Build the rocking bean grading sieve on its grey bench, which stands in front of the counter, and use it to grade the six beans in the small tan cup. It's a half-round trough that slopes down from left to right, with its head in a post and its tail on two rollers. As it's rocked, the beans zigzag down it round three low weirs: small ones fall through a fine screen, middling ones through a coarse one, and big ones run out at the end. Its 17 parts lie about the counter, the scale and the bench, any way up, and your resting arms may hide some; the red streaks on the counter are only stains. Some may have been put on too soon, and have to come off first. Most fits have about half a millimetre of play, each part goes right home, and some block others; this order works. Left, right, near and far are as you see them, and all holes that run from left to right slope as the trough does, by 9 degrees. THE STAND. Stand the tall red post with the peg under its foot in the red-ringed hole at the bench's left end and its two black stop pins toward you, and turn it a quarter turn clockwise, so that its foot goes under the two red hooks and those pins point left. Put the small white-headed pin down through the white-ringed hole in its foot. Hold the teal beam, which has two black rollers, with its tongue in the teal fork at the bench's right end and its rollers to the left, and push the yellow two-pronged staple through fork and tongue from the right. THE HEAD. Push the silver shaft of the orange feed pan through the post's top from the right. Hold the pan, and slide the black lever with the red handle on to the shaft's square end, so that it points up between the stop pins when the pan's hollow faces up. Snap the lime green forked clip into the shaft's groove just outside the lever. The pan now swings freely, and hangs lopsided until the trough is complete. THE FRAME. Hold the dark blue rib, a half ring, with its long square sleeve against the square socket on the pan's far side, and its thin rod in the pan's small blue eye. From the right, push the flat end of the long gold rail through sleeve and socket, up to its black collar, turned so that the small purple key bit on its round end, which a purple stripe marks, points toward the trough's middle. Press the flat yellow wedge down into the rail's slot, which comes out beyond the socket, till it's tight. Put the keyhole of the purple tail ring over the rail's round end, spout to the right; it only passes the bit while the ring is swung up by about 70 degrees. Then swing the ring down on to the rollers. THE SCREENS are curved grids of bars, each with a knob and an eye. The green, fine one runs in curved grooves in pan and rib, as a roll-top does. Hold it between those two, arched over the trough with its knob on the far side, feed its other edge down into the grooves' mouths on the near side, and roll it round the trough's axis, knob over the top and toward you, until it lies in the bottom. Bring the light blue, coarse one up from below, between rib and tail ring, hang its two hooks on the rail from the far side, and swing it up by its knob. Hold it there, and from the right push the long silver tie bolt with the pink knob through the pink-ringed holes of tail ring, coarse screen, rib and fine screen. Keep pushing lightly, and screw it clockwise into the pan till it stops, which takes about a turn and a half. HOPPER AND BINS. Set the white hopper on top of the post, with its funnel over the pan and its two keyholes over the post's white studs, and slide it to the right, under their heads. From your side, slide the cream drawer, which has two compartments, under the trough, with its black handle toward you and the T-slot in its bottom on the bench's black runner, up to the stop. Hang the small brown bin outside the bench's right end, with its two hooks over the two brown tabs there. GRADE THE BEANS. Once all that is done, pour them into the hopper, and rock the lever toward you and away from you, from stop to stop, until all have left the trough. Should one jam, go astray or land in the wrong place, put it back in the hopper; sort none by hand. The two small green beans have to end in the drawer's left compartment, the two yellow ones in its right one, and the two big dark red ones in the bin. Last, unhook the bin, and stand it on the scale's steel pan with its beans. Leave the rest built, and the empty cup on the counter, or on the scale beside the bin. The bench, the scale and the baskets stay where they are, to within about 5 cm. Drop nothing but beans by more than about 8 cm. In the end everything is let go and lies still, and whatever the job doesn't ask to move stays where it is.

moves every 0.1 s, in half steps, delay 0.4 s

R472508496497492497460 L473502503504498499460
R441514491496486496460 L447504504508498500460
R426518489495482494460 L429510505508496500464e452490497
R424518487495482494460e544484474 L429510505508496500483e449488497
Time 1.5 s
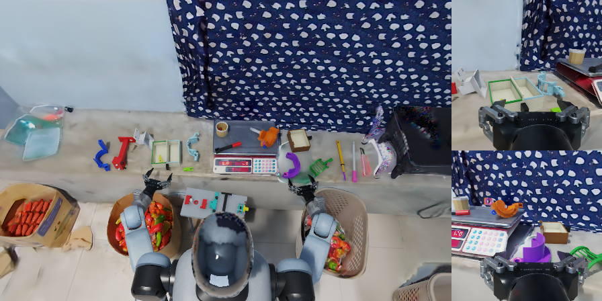C558 R595812416479525594597498522104e568801261 L422811422527533591596497472104e432802269

R426518489493482495464e552482475 L430518503507498502494
R423522486492480494477 L433516503507498499500
R424518487495480494491 L429512505507496499500
R427518488495482494500 L430512506507496499500
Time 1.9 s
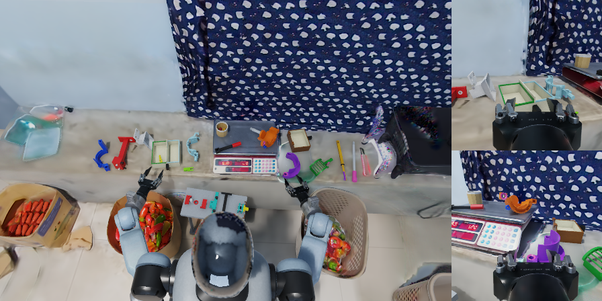C558 R582815414470529591595496532049e571800258 L411811424525526593597499474061e427801270

R427518488493482495500 L430514506509496498500e468492512
R424518487493480495500e528490502 L430516506507494496500e469492514
R427516490495482494500e529492506 L433522503503494497500
R426516489496482496500 L436520504504496496500
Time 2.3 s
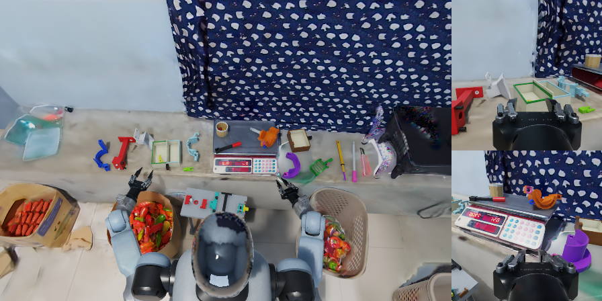C558 R569819412461534585590494543026e577798256 L399813424525521595597500475060e421800271

R426516489496482496500 L432518505504496496500
R428516489495482494500 L429522505504494496500
R426514489495482494500 L430520506504494496500
R426514489495480494500 L433522506502494496500
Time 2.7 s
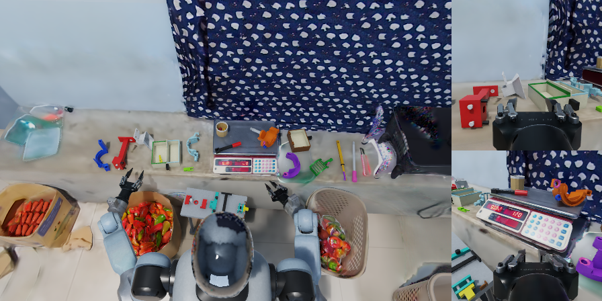C558 R554823410452540578583493555026e581797257 L386816425522515596597499478060e416799275

R426516489495480494500 L433520509503496497500
R430516490495482494500 L434520511503496497500
R427518488493482495500 L433524515499496499500
R428518489495482494500 L437526519497498503500
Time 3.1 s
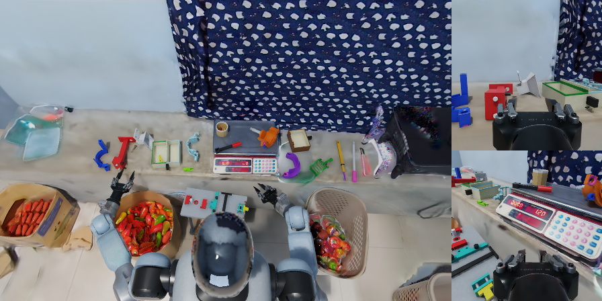C558 R539827407444545570575493565026e583797260 L373819426519511597598498481060e412797281

R428520489496482496500 L438526521496498504500
R428520489495482497500 L465518512
R428520489493482495500 L490508504
R427518490495482494500 L501504501
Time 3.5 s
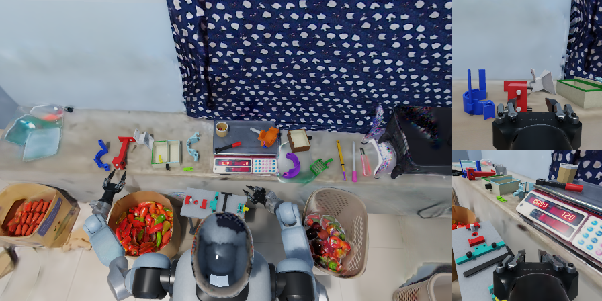C558 R524830404437550560566492575026e584798267 L360823429517510598598498483060e406794289

R427518490495482494500
R427518488493482495500
R428518489493482495500e475508544
R428520489495482494500e473508545
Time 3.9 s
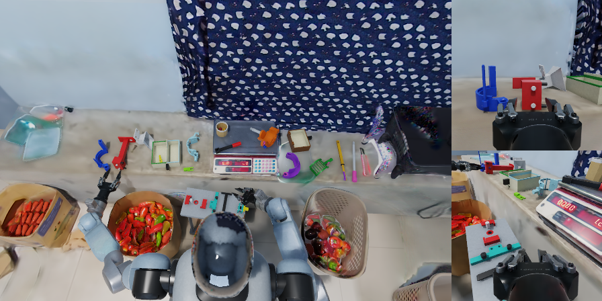C558 R509834402432554550555493583026e584799274 L354826431516512598599499484060e402792294

R428518489495482494500
R430518488495482494500
R428518489493482495500
R428520489493482495500
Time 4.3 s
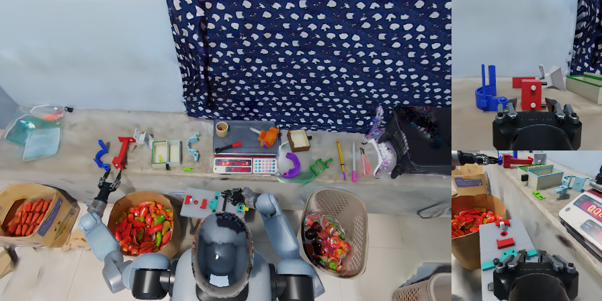C558 R495838399429559538544495590026e581800283 L354826431516512598599498484060e402792294

R437520492495484494500
R459514494496490496500
R468510494497492497500
R468512494497492497500
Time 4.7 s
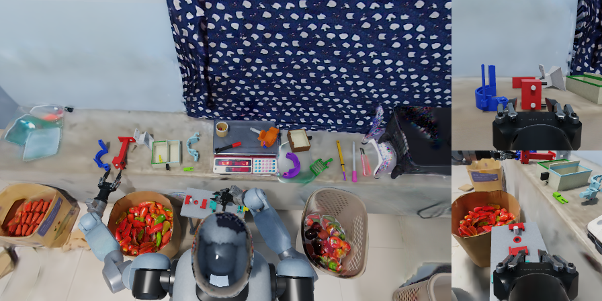C558 R478842396427563525530498595026e576800294 L354826431516512598599498484060e402792294

R465510494497492497500
R473508494497492497500
R480506496499494499500e500492524
R485506498499496499500e503492521
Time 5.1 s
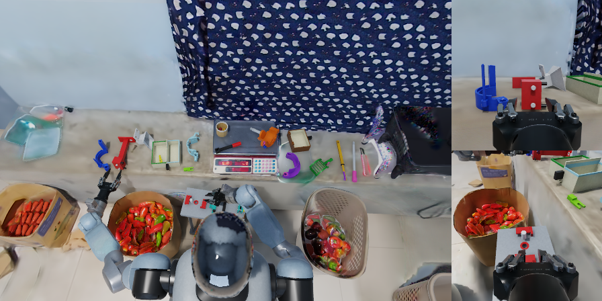C558 R471844395427565519525499597026e572799300 L354826431516512598599498484060e402791294

R487508498
R486506499499496499500
R483506496
R486504496499496499500
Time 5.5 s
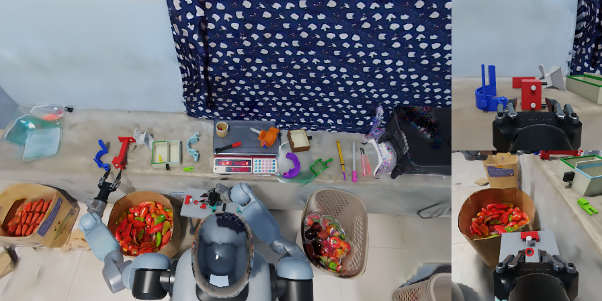C558 R465845394427566515520500598026e570799304 L354826431516512598599499484060e402791294

R492504497e502494514
Re505494512
R503504500
hold
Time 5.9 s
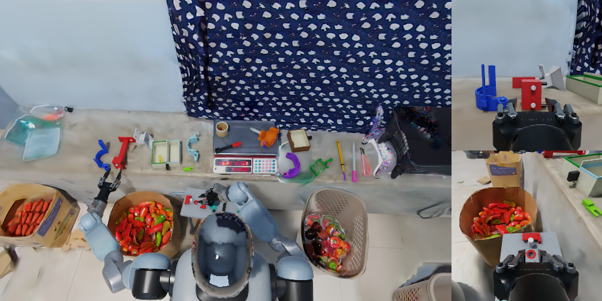C558 R463846393427567513518501598026e570798307 L354826431516512598599499484060e402791294

hold
hold
hold
hold
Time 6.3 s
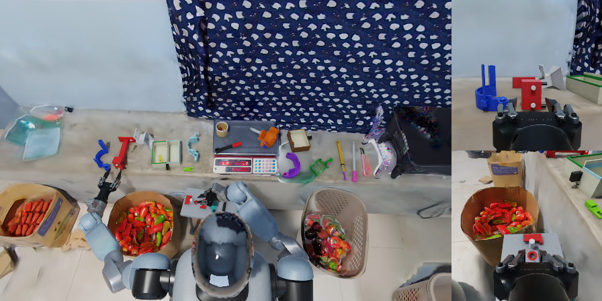C558 R462847393427567512517501599026e569797308 L354826431516512598599499484060e402791295

hold
R484514506 L506502522
R473526508 L509504540
R470526505 L510500542
R478524506 L505502533
R481520506e495494515 L504504526
R483518502e502492517 L503502521
R493510501 L501500513
R496508501 L499500511
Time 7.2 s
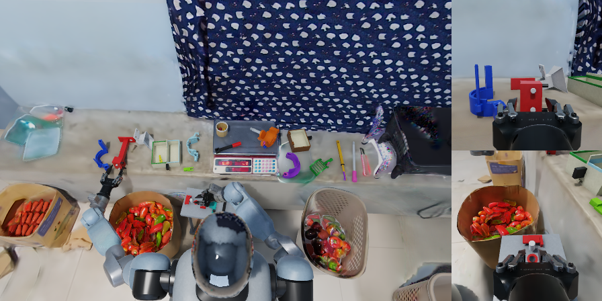C558 R457852395427567512517501599026e566798310 L356826438517512598599499483060e402790300

R491508502 L501502513
R487510501 L503502516
R487508501e503492516 L502502514
R489508502e508490517 L502502514
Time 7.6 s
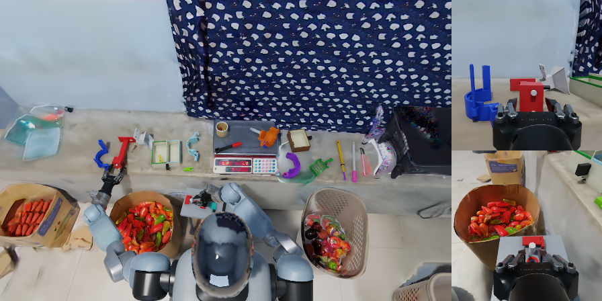C558 R455854395427567512517501599026e565797312 L356827441517512598599499483060e402789304

R497508503 L501500510
L498500504
hold
R497498500501500499473 L500500500501498499460
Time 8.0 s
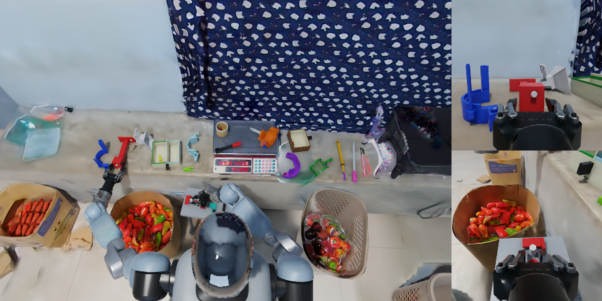C558 R453856396427567512517501599026e565796313 L357827444517512598599499483060e402789306

R497498500501500499473 L500500500501500499460
R497498500500498500484 L500500500500500500460
R497498500500500500487 L500502500500500500460
R500498500500500500487 L500502500500500500460
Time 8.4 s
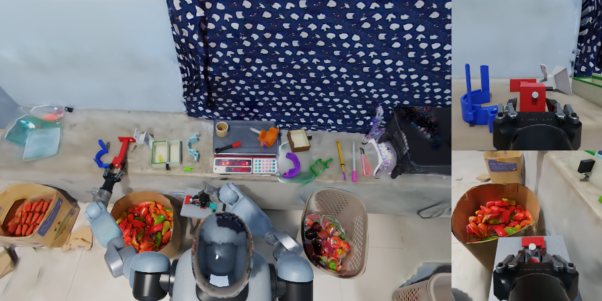C558 R453857396427568512517501599021e565796314 L357827445516512598599499484055e402788307

R499498499500500500487 L500502500500500500460
hold
hold
hold
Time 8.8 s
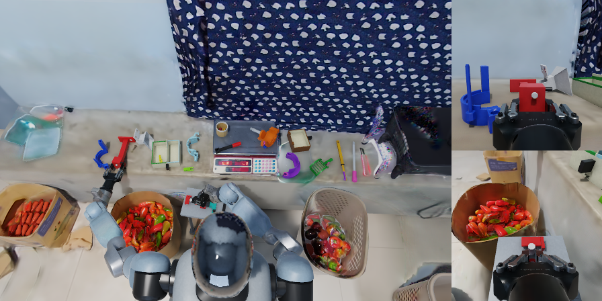C558 R453857396428568512517501599013e565796315 L357827445516511598599499484046e402788308

hold
R500492500 L501486499
R500486500 L501470499
R500484500 L500460500
R500484500 L497456503
R500488500e518490514 L497462503
R501476501e522488518 L499460501
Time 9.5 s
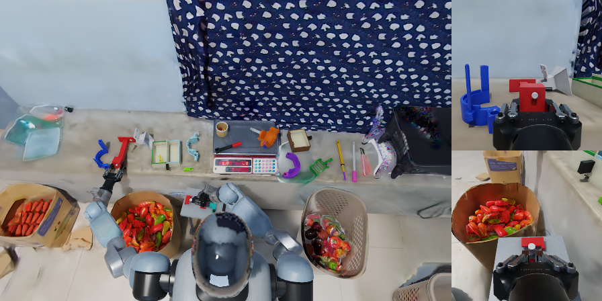C558 R453856396428568512517501599013e566796315 L357826444517513598599498484046e402789307

R507470502 L497454500
R503476503 L499464501
R501492501 L499480501
R504504502 L497490500
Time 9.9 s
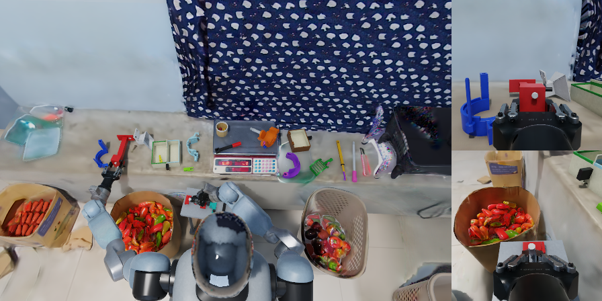C558 R452852395427567511517501599013e567795316 L357821444517513598599498483046e402789304

R504504502 L497490500
R504504502 L497490503
R504502502 L499492501
R504502502 L499494501
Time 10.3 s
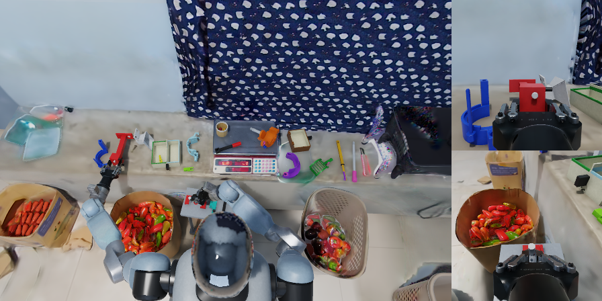C558 R452848396427568512517501599013e569794317 L357817444517513598599498483046e402790303

L499496501
hold
hold
hold
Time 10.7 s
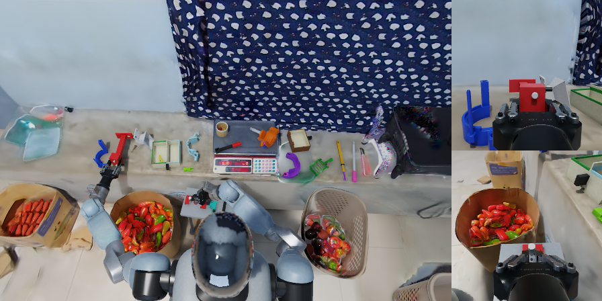C558 R452849396427568512517501599013e569794317 L357816444517512598599498484046e402790302

R526496499 L497470494501502510490
R551494497500498500490 L495440488502502523490
R560490498 L492424485503502527490
R557488495499496501490 L501424486501506528490
R558486493 L505430485500506530490
R557490500 L504434486501506526490
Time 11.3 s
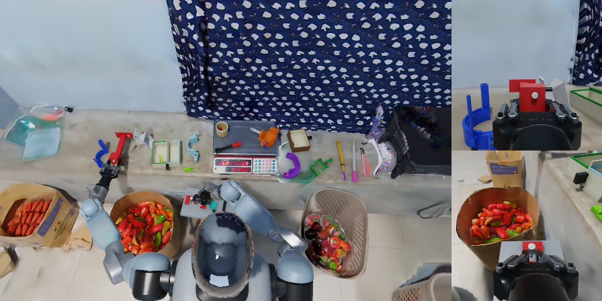C558 R456849395428568511516501599013e571793317 L357813444516512598599503483046e401790301

R557488497501498501490 L522442483497510527490
R564492491500496500490e552482489 L535448479493512531490
R551496497 L532458485496510522490
R523508498 L545472484493514519490
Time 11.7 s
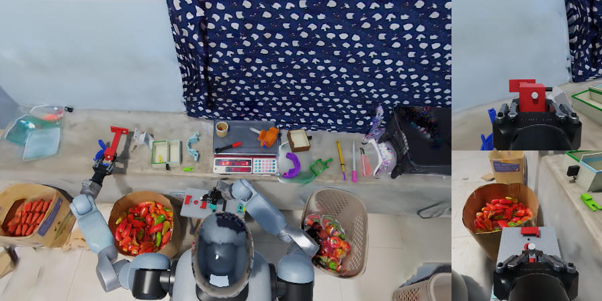C558 R469847395427568509515502599013e581791315 L356798441517515598596522480046e396788294

R506520497 L559482479486518523490
R509524498 L549480486490514519490
R506514497 L553484487490514519490
R501504499 L566498481485518519490
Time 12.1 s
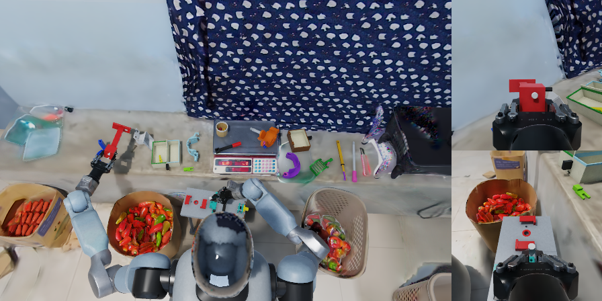C558 R480846394427568508513502599013e589788313 L361788438521521596589537473046e391785289

L560490483488516516490
L558492483488516516490
L566498478485518519490
L558494483489516518490
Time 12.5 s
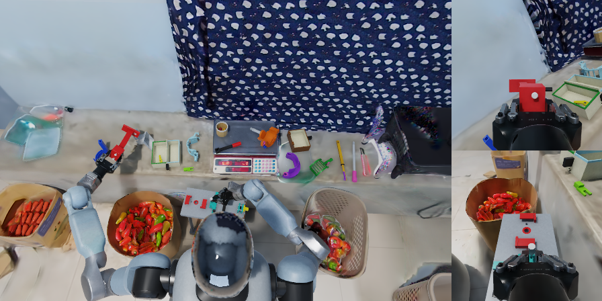C558 R481849394427568508513502599013e590788312 L372785435527533591579546460046e387781286

L558496483488516516490
L564500478482518519490
L558494483488516516490
L558492483489516518490
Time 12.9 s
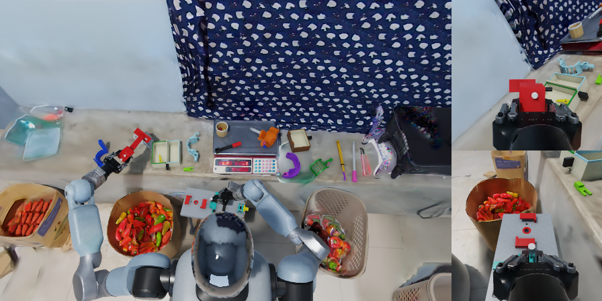C558 R481849394427568508513502599013e590789312 L384783432533544583568550447046e381775285

L565500477485518519490
L558494483488516516490
L558496483486516515490
L564498478483518518490
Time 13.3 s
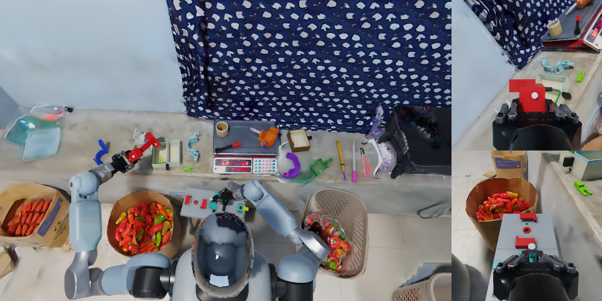C558 R481849394427568508513502599013e590789312 L395782428536556574555552434046e376769286

L555494483488516516490
L555496483488516516490
L562500476485518516490
L556496482489516515490
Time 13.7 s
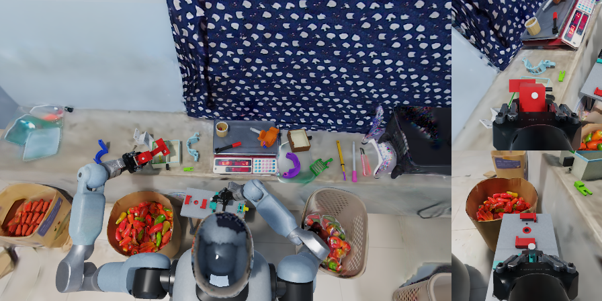C558 R481849394427568508513502599013e590789312 L408782424537568563541549423046e372761291

L555496483488516516490e490456546
L561500478483518518490e497456559
L552498480486516515490
L556500482488516514490
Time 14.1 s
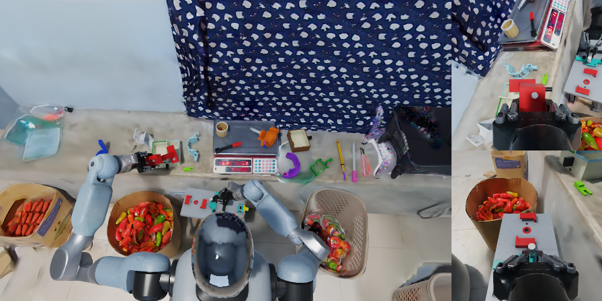C558 R481849394427568508513502599013e590789312 L420781419536578551525545414046e369753299

L564502478484518515490e518480568
L559500482487516512490e512470559
L551504482485514513490
L555512475481514515490
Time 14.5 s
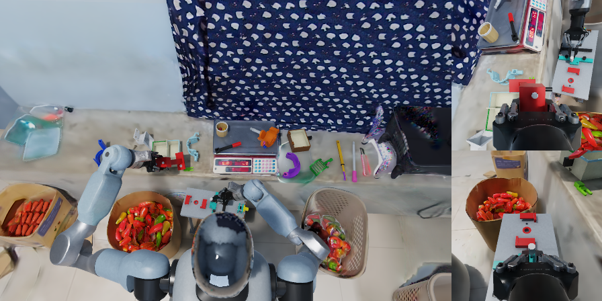C558 R481849394427568508513502599013e590789312 L430781415532587538510537408046e369747310

L554512476484514512490
L545518476485512513490
L548528473481512515490
L548528473481512515490
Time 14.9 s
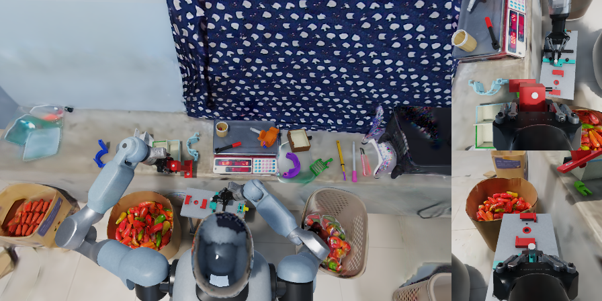C558 R481849394427568508513502599013e590789312 L443782410528593524496526403046e372741322

L538536477483508518490
L537546478483504520490
L537550475483504520490
L527554479485502522490
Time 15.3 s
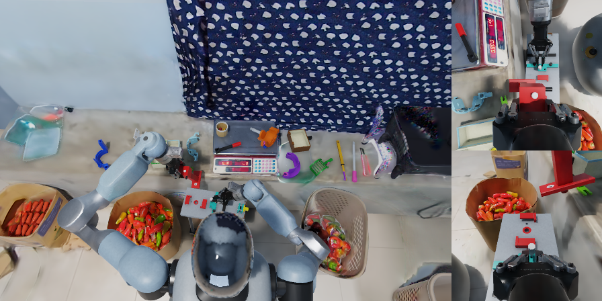C558 R481849394427568508513502599013e590789312 L454787404521597509485512402046e376730333

L520562480485498522490
L515562481486496520490
L497540494495496518490e560376534
L473530506499498517490e537434518
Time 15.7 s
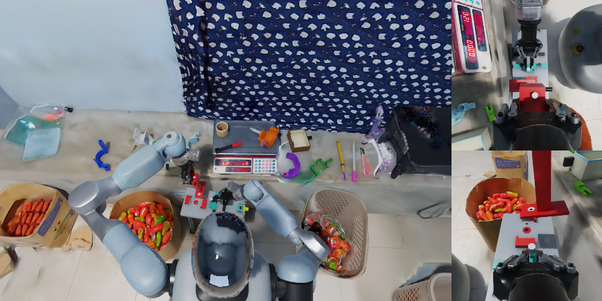C558 R481849394427568508513502599013e590789312 L462796399508600497480498402046e385721345

L474532501498498510490
L482534495497498508490
L492520497
L490516498e513474502
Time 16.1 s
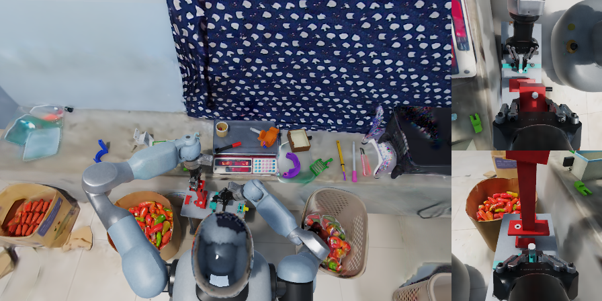C558 R481849394427568508513502599013e590789312 L466806395498599488482488402046e396704354

L486514502e510468499
L479512503
L484512501
L486512499
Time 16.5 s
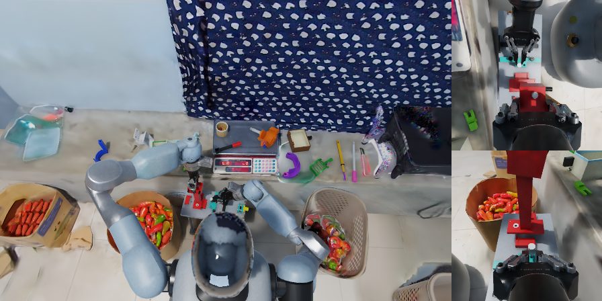C558 R481849394427568508513502599013e590789312 L464810394495599487483486402046e399703355

L485514498e507480499
L487514498e511474501
L489506502
L494502500
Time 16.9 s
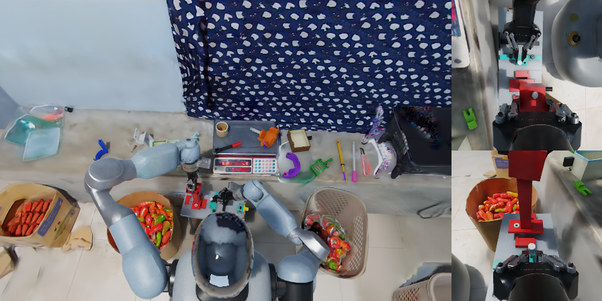C558 R481849394427568508513502599013e590789312 L461812394494599487483486402046e400699355

hold
hold
L500498506
L501496510501500501490
